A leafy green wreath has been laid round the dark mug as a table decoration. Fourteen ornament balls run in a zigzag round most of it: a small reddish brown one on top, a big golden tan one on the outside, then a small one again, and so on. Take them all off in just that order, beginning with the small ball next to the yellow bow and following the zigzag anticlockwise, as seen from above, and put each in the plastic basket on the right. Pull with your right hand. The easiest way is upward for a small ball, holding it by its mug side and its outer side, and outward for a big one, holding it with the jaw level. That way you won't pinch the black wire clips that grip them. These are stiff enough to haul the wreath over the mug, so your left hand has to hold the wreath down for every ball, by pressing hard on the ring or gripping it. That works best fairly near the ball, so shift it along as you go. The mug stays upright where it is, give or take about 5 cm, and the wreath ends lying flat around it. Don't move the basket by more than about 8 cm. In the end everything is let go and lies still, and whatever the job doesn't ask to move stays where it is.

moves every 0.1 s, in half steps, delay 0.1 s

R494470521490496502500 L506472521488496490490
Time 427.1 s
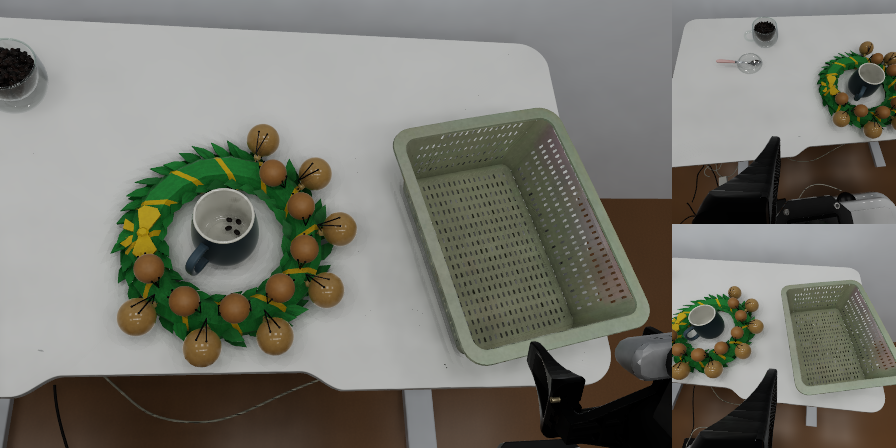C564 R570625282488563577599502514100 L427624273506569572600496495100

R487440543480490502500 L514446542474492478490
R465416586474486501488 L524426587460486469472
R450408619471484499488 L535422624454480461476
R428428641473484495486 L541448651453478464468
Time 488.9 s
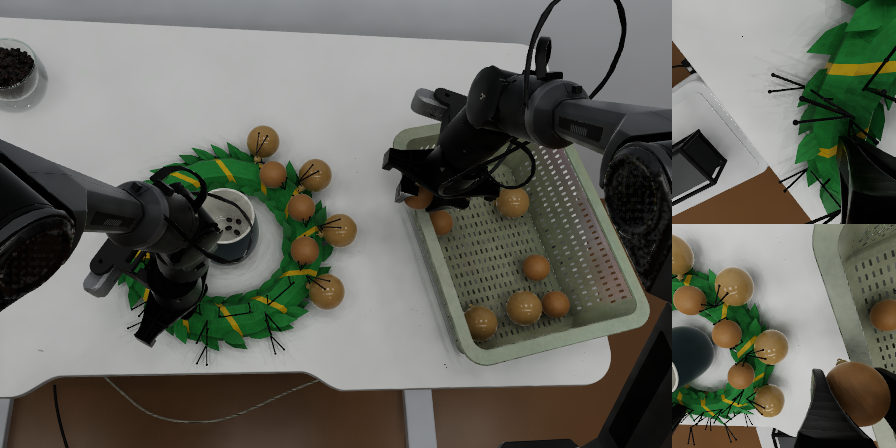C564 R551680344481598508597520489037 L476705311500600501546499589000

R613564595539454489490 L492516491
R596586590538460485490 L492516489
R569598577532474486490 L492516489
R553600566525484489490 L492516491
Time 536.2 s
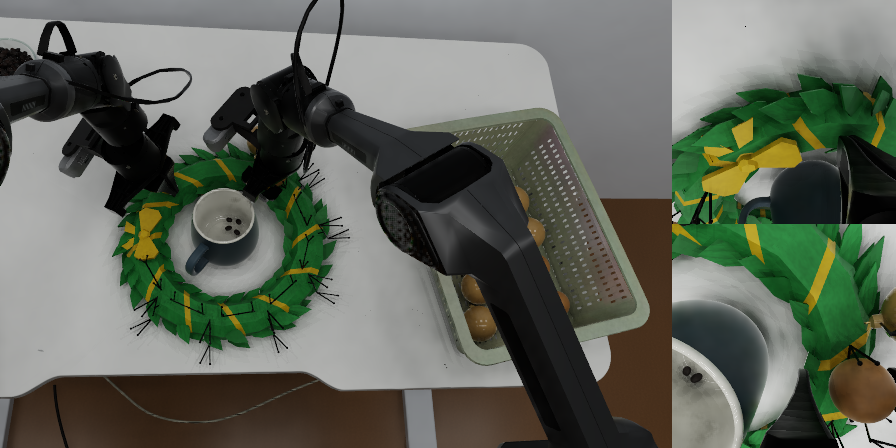C564 R503705359492599507554499584056 L468704354532595503543483588000

R497500507504502501460 L483556464489502506500
R499500504502502502460 L484556466489502506500
R498500502502502502463 L484554466489502506500
R498500502502502502464 L484554466489502506500
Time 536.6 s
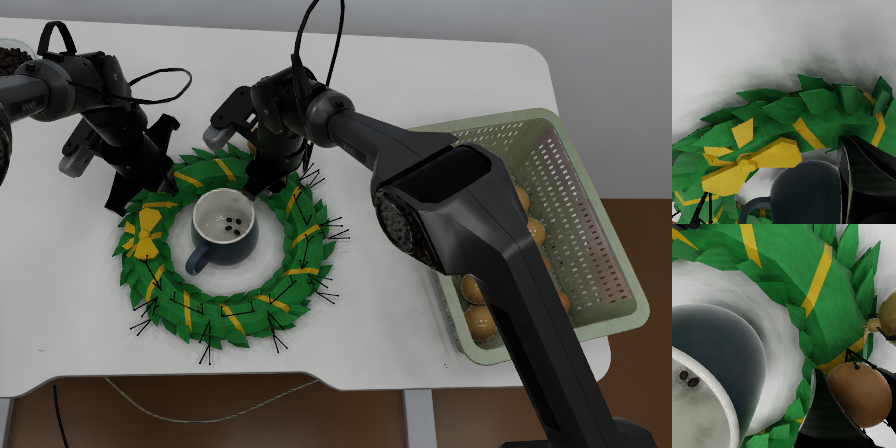C564 R503705359492599508554498584037 L468704354532595503543483588000

R498500502502502502464 L484556466489502506500
R497488505 L484556466489502506500
R495474507 L484556466489502506500
R497450505 L483554464489502506500
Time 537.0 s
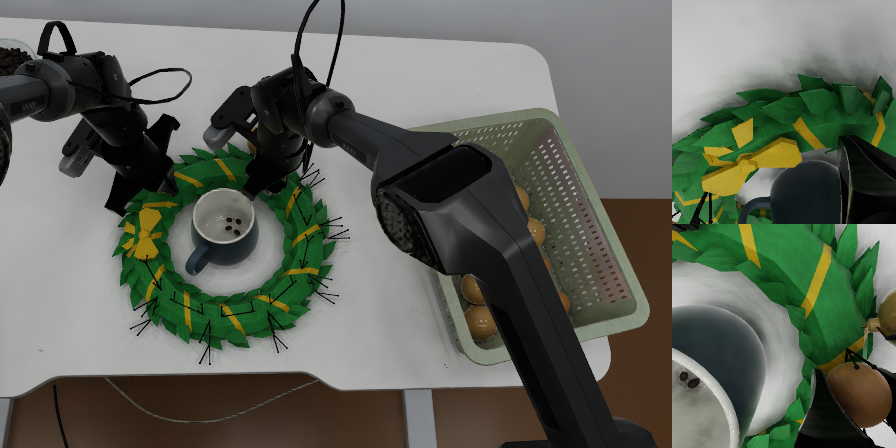C564 R503705359491599508554498584037 L468704354532595503543483588000

R498428502 L484554466489502506500
R515402503502500498490 L484556466489502506500
R534382506506502497490 L483556464489502506500
R579382510507504495490 L487546472491502506500
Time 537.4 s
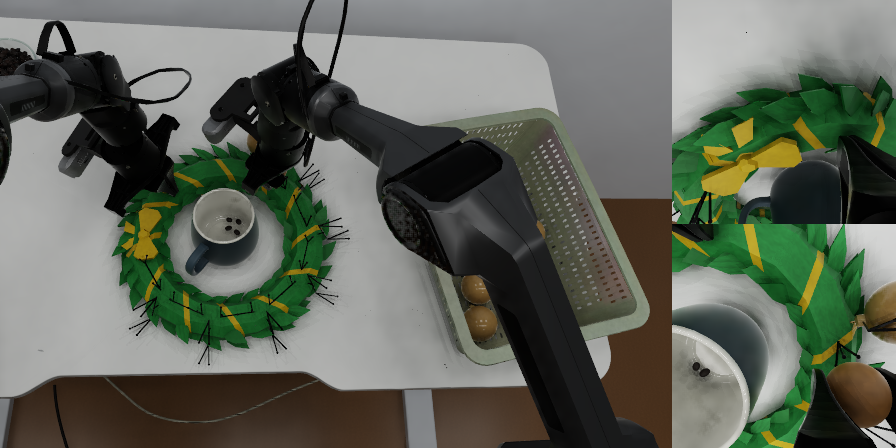C564 R503697359491599508555498584037 L468704354532595503543483589000

R622402511510506490490 L490536479493502505500
R661436512508508488490 L494526487496500503500
R675454513508506488490 L497518492
R677472513508504488490 L495520493
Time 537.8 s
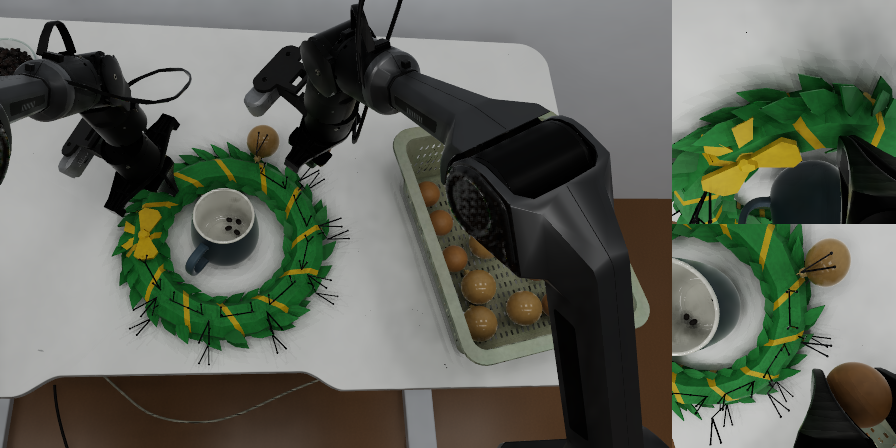C564 R521682360495599512558493581037 L468704354532595503543483589000

R677482511510504490490 L494520491
R677496511512504490490 L494520491
R675506511512504488490 L494520491
R671520514514504487490 L494520491
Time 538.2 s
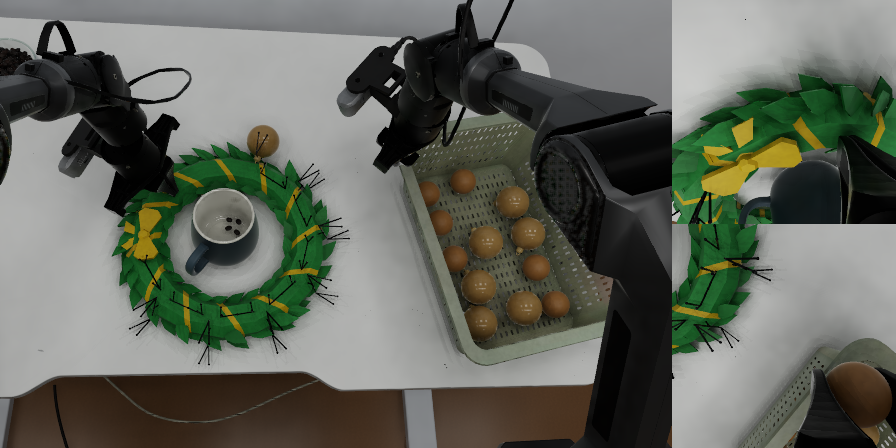C564 R549681361500599517562487578037 L468704354532595503543483589000

R669532514516502485490 L494520491
R658554520518502485490 L494520491
R647572528517502483490 L494520491
R617592530514500485490 L494520491
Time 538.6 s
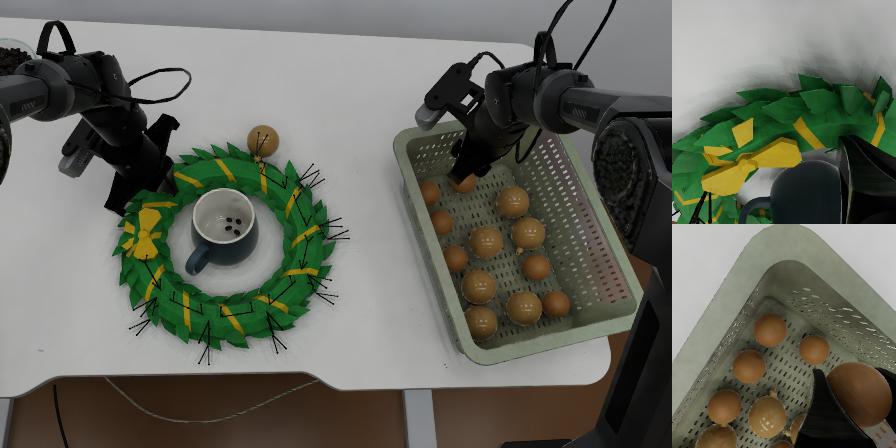C564 R575687363507596525563476574037 L468704354532595503543483589000

R590602526510502488490 L494520491
R558590520507500493490 L494520491
R540570521505500495490 L494520491
R524536518 L494520491
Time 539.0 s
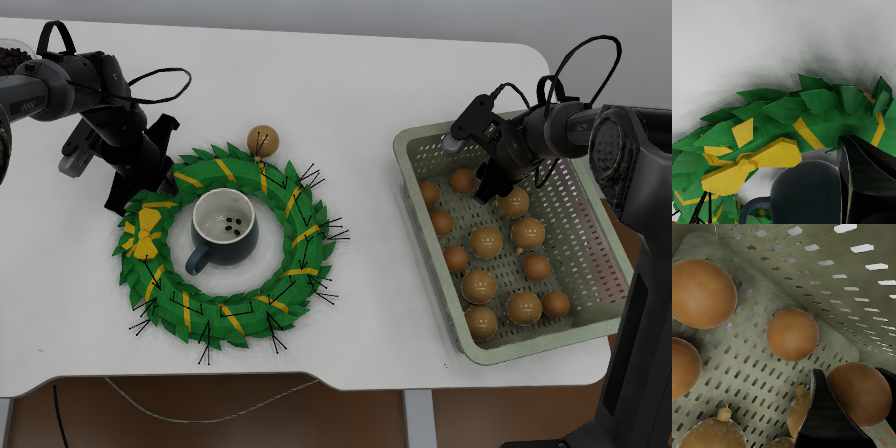C564 R588703366513595530562469572037 L468704354532595503543483589000

R517512513 L494520491
R512500510 L494520491
R512498508 L492520491
R511498506 L494520491
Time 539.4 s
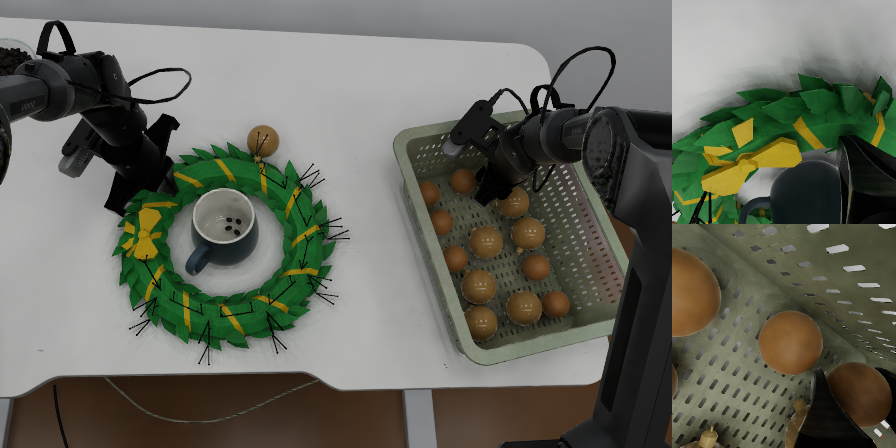C564 R589706367513594531561468572037 L468704354532595503543483589000

R511500504 L494520491
R509500503 L494520491
R506500501 L494520491
R504500499 L494520491
